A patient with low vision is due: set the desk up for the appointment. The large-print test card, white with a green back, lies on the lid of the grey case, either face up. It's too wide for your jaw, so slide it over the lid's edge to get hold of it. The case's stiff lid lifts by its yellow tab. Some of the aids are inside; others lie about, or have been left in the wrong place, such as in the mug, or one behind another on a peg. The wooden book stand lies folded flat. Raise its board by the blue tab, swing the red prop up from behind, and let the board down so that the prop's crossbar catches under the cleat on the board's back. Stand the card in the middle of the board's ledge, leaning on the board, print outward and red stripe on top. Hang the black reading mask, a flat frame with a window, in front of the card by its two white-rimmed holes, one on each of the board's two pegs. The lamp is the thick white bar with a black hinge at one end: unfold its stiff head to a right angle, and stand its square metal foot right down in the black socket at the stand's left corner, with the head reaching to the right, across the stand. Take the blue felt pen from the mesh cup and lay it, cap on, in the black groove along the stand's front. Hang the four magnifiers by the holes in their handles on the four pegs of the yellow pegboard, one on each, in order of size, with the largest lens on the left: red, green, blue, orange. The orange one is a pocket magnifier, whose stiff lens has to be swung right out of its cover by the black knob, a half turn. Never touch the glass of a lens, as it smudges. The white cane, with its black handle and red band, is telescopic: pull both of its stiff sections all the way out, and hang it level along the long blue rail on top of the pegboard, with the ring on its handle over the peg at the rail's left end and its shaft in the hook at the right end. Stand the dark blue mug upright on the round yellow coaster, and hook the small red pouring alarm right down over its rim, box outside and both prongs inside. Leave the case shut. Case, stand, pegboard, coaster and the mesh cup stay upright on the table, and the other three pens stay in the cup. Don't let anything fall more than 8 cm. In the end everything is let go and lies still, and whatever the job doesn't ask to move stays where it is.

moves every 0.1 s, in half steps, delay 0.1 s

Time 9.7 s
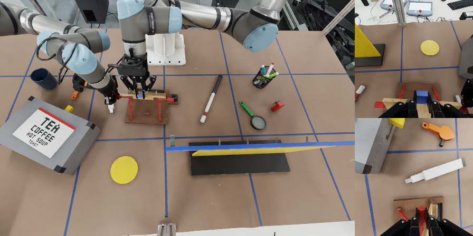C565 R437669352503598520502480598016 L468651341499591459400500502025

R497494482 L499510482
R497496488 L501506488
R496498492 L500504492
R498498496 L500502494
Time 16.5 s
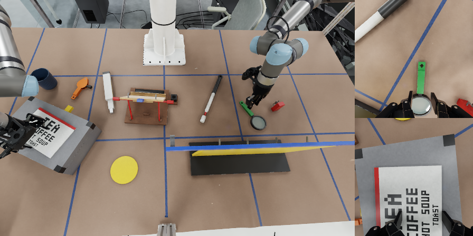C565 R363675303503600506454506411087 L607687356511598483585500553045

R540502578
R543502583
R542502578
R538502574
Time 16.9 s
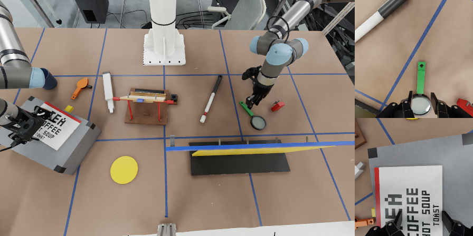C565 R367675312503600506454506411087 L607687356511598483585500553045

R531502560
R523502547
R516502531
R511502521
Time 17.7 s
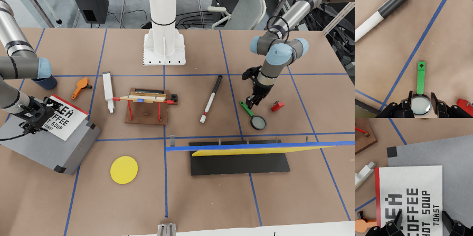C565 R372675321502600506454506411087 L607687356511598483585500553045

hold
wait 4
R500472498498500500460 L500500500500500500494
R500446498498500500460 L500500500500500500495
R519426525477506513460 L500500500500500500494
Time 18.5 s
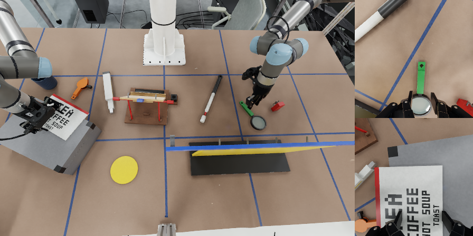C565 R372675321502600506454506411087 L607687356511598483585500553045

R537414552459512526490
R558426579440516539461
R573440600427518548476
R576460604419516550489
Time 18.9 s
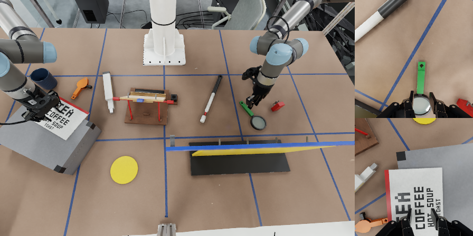C565 R377666328490599489451485414047 L607687356511598483585500553040

R578478605415514551489
R578498603411510551500
R579514601409506553500
R573526592407502553500
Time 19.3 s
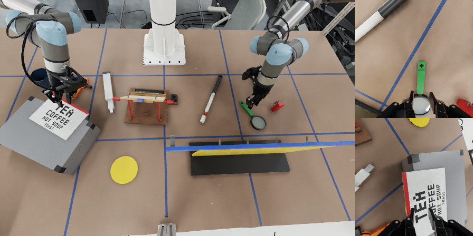C565 R385664339469587461453451427036 L607687356511598483585500553040

R571534584405498555500
R563534562405492555500
R554534541405486555500
R539528514409480553500
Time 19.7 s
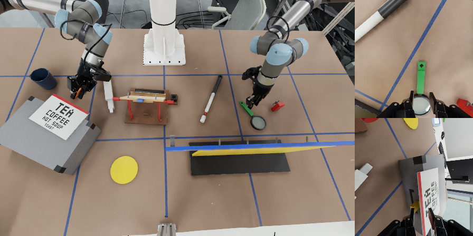C565 R391669349450556434468417454036 L607687356511598483585500553040

R528524494413476553500
R519520483425478546500
R513516479440480539500
R511510483459484526500
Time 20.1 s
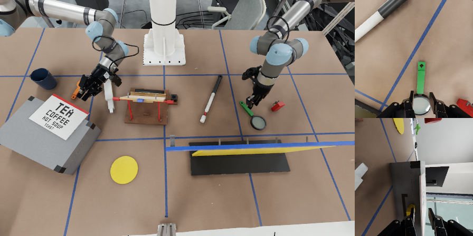C565 R394672349447516417491401486036 L607687356511598483585500553040

R507506488475490517500
R504504494487494509500
R502502496494496504500
hold
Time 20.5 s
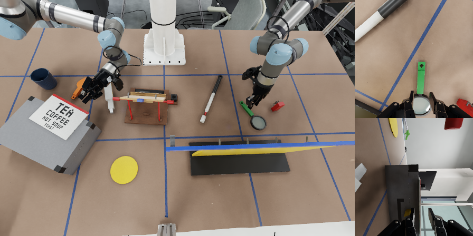C565 R395673348451500413500400500036 L607687356511598483585500553040

hold
hold
hold
hold
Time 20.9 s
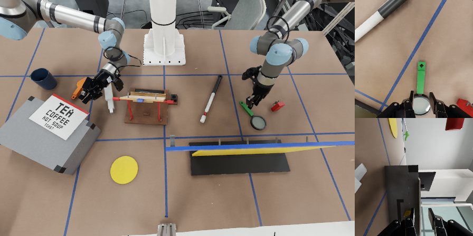C565 R395673347452499412500400501036 L607687356511598483585500553040

hold
R487500479
R474500459
R465500444
R460498436
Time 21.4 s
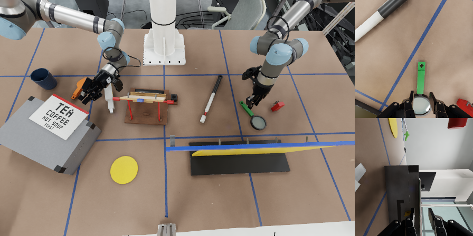C565 R394673346452500412500400500036 L607687356511598483585500553040

R467498448
R476498465
R485498479
R493498488
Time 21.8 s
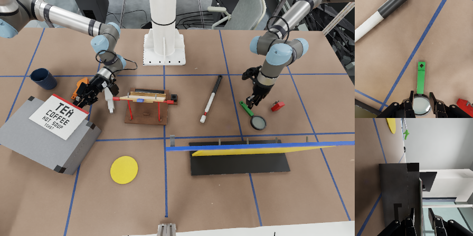C565 R391673340452500412500400500036 L607687356511598483585500553040

R494498494
R496498496
R496500498
hold
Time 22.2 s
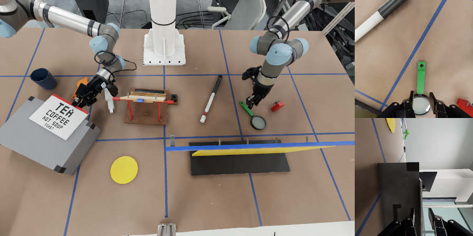C565 R390673339452500412500400500036 L607687356511598483585500553040

hold
hold
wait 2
R502500500500500500464
R502500500500500500464
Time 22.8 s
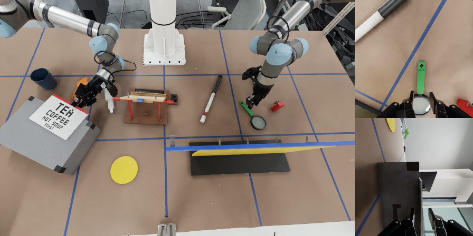C565 R390673338452500413500400500036 L607687356511598483585500553040

R502500500500500500464
hold
R502500502500500500476
R500500502500500500491
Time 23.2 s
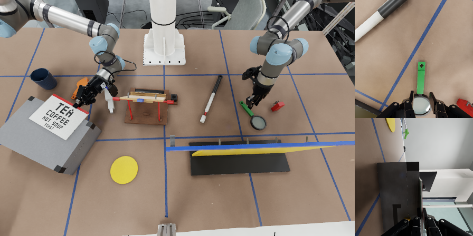C565 R390673338452500413500400501004 L607687356511598483585500553040

R500500502500500500495
R500500502500500500495
R500474500500500500495
R502446500
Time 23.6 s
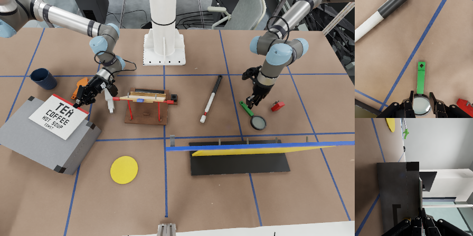C565 R390673338451499413500400501004 L607687356511598483585500553040

R517416511497514488495
R531394522495528478495
R554396541488550461495
R575406556485566447495
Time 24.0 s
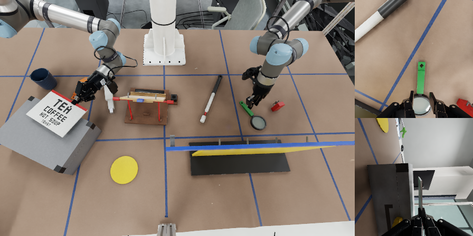C565 R392665340447501415496400501004 L607687356511598483585500553040

R592420569481578437495
R602430576480586431495
R612438578478590429495
R618442579478594429495
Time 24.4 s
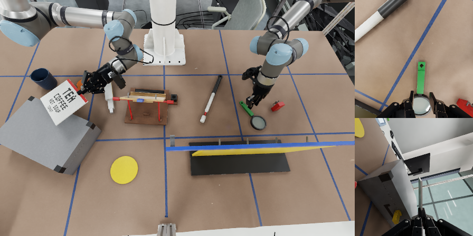C565 R402655347426511434474404513004 L607687356511598483585500553040

R628448575476594429495
R636452574476596429495
R648458568476596431495
R657464563476596431495
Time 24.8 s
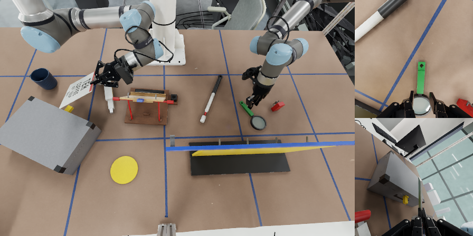C565 R416649357412531464456417536004 L607687356511598483585500553040

R656474549476598431495
R652482535478598431495
R637490518478596429495
R624494503480596427495
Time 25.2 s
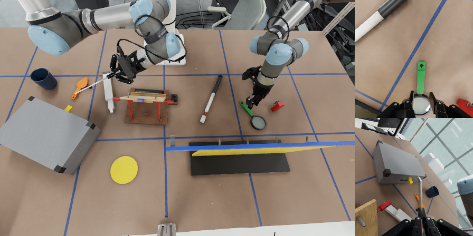C565 R436646364418558499456438565004 L607687356511598483585500553040

R607500490482594425495
R595502479482594425495
R584504469484592423495
R572508462484592423495
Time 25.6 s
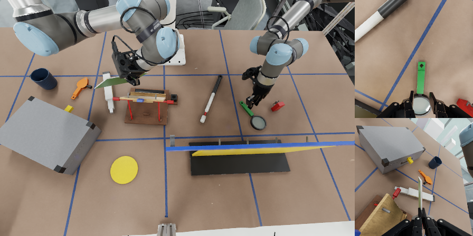C565 R449646363445580522469456584004 L607687356511598483585500553040

R564508458484588423495
R560506457486586425495
R550502463488574435495
R542500468491562445495
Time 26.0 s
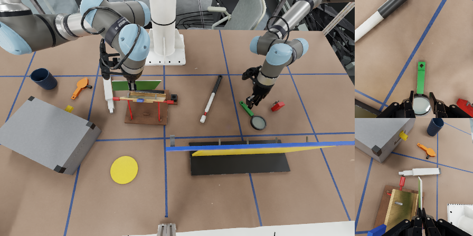C565 R456648359478593529488468594004 L607687356511598483585500553040

R527498477494542464495
R515496485495526478495
R507496490497514488495
R502496494498506494495
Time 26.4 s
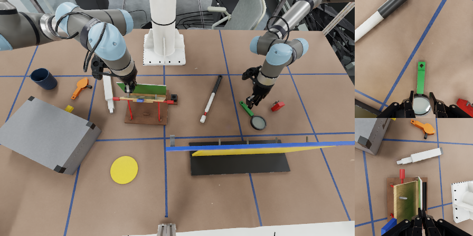C565 R460648357500596529502471596004 L607687356511598483585500553040

R500498496
R498498496
hold
hold
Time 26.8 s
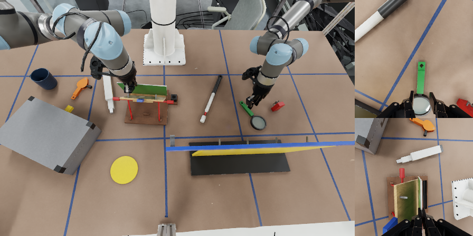C565 R460648356503596528504472596004 L607687356511598483585500553040

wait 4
R502516502504500500495
R502532502508500500495
R502542502512500499495
R502550502514500499495
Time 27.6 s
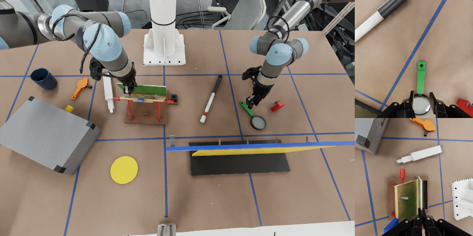C565 R460650356503596529504470595004 L607687356511598483585500553040

R502548500516500499495
R502544498516500499495
R502534498512500501495
R502522498508500500495
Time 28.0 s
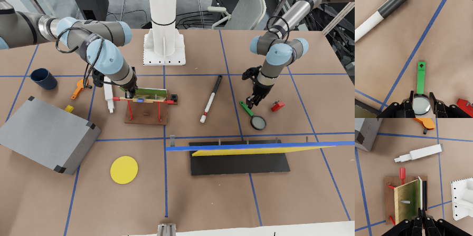C565 R460655356503594535503465594004 L607687356511598483585500553040

R502510498
R502504498
hold
hold
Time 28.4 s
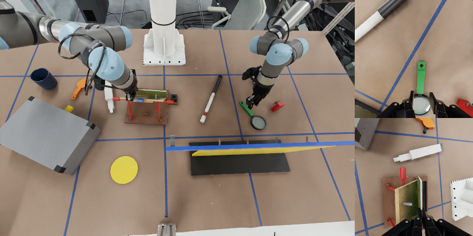C565 R460657356503593537503463593004 L607687356511598483585500553040

hold
hold
hold
R500500500500500500514 L502528496
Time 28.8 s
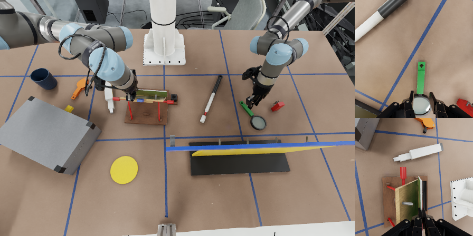C565 R460657355503593537503462593004 L607687356511598483585500553040

R500500500500500500511 L504556494500502500500
R498476492500500500511 L505576490
R499452482500500500511 L507586488
R497436476 L505568490
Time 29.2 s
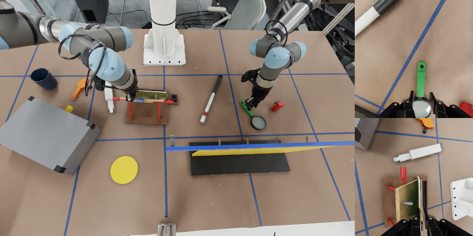C565 R460656355503593537504462593014 L607692355511598483585499553040

R498426472 L502546492
R499442478 L500528496
R499460484 L500514496
R500476492 L500506498
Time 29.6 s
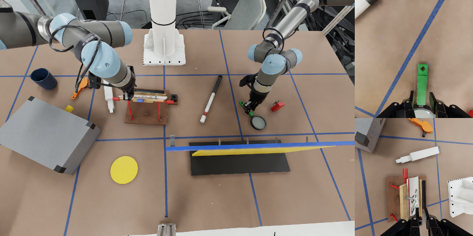C565 R460649352503593537504462593015 L608699354511598483585499553040

R500488496
R500494498
hold
hold
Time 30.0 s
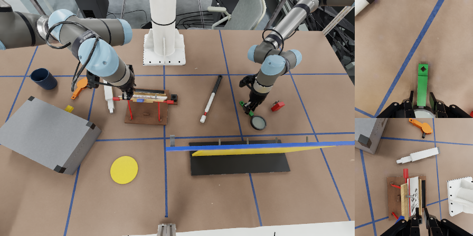C565 R460647351503593537504462593015 L608699354511598483585500553040

hold
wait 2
R470500500490490503529 L500500500500500500460
R440498501480478507529 L500500500500500500460
R388498498461460514529 L500500500500500500460
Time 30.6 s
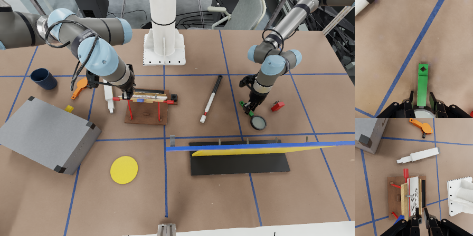C565 R458646351502593535502464593015 L608699354511598483585500553040

R348500498447444519529
R318508494437430525518 L500500500500500500474
R298516491432422530500 L500500500500500500480
R297536481434416536500 L500474500500500500480
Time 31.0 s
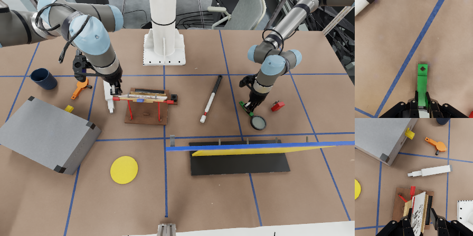C565 R440647350488599513481485597044 L608699354511598483585500553020

R299554475436412542500 L500448500500500500480
R312582467443410551500 L497416490495486512490
R322606462447410557500 L493394478493472522490
R325616472449412561500 L488400461488450537490
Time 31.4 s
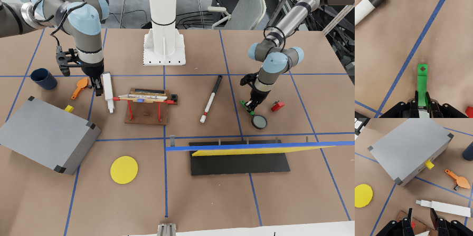C565 R418653347474595484452502588045 L608694354510598483584501554020

R325620484447412561500 L483410449483432549490
R327610504445416555500 L479424439481420559490
R329598520445418549500 L478432433480412565490
R352576528452430539500 L480440431480410569490
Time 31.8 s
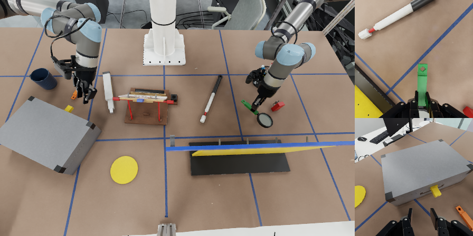C565 R397668345464580452423503564045 L605683348497597477566519572020

R374560529458442532500 L480442429478408569490
R413538523471460520500 L480444429478406571490
R445522515481474513500 L480444429478406571490
R469512510490486507500 L482444427478406571490
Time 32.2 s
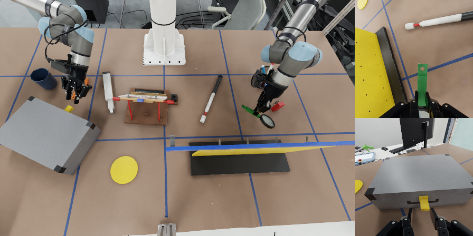C565 R382675348468564430409501542045 L602676339481591464526540588020

R484508505496492504500 L482442427478406571490
R492506504 L482442427478406571490
R496504504 L482444429478406571490
R498504502 L482444429478406571490
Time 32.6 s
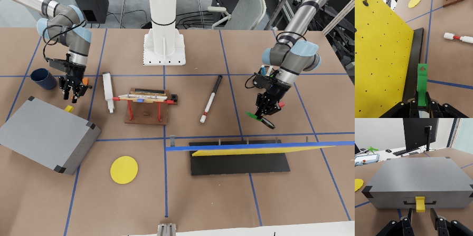C565 R379676348471562427407500537045 L600669329474579444472549582020

L480444429478406573490
L480442429478406573490
L482442429478406573490
L482442429478406571490
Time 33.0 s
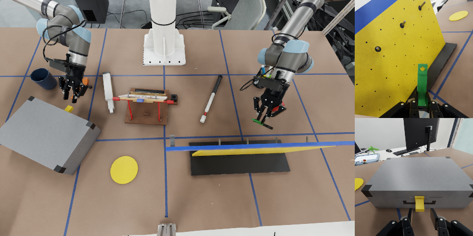C565 R379677349471561427407500537045 L598663322477567429434543562020

L480442429476406571490
L482444431476408569490
L482444433476412567490
L485452443481424557490
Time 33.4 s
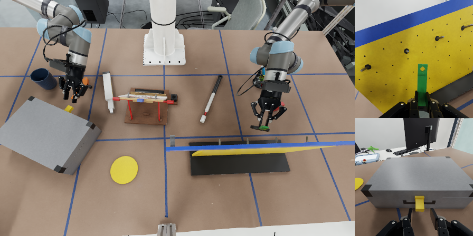C565 R379677349471562427407500537045 L596656312492554416405520522020

L487458453483436549490
L490472469488456533490
L493482482493474522490
L497490490495486512490
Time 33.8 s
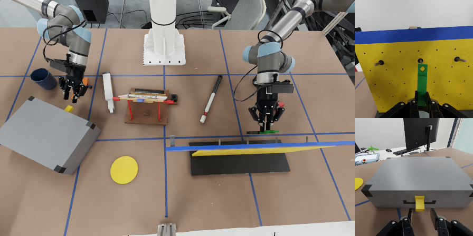C565 R379677349470562427407500537045 L594652307503548412400504498020

L498494494498494506490
L498496498
hold
hold
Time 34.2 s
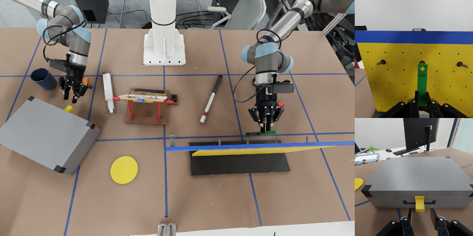C565 R379677348470562427407500537045 L594651306505547412400500494020

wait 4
L500500496498500500490
L498500492496500500490
L499500484
L499504480494500500490
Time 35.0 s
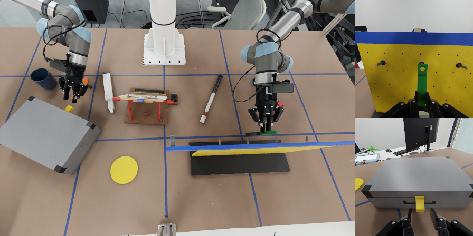C565 R379677348471562427407500537045 L594650306505546411400500494020

L501508474
L504510470
L504512466
L506514464496500498490
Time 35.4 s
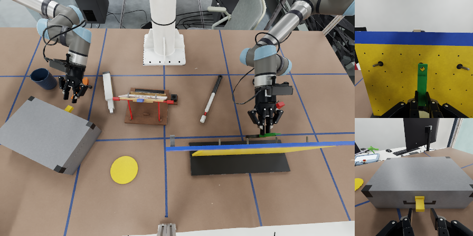C565 R379677348471562427407500537045 L593651303505545411400500494020

L506516460494500498490
L506516458492500500490
L506512466492500500490
L505508476
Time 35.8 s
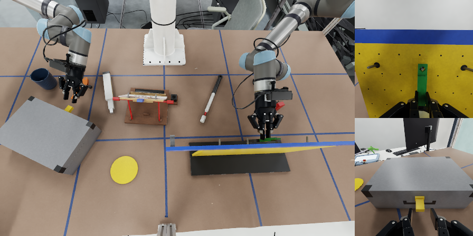C565 R379677348471562427407500537045 L593653298505542410400500494020

L505506486
L504502492
L504502494
L504500496
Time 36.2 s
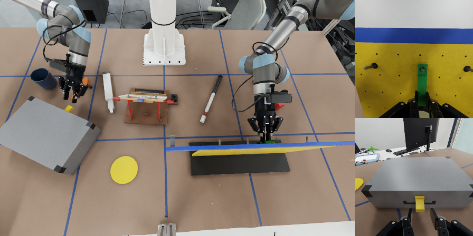C565 R379677348471562427407500537045 L594653297505541409400500494020

hold
hold
hold
hold
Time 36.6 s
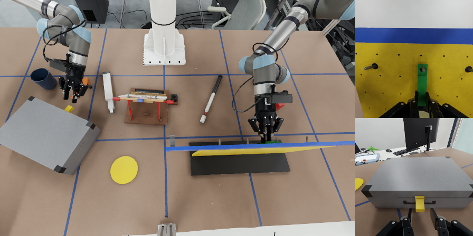C565 R379677348471562427407500537045 L594654296505541409400500494020

hold
R493516480500502500500 L498500502500500500521
R488534459 L498500502500500500521
R481546445 L496488528500500500521
R478550435 L495476554500500500521
